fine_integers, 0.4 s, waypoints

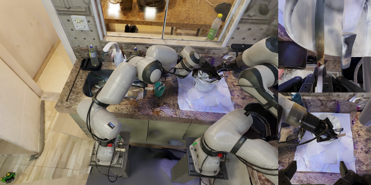R 344 -365 565, 45 1 -89, 1 -100 0, 89. L 476 -428 365, -24 -84 -49, 97 -25 -5, 14. Camera -316 74 1241, 57 6 -82, 9 -100 -1
34431,-36462,56458,-30516,-90,-7239,8903,47643,-42832,36522,18002,14274,-10980,1358

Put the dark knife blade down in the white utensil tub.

34434,-36488,56459,-30538,-71,-7221,8919,48547,-42948,36036,17860,14133,-10862,1
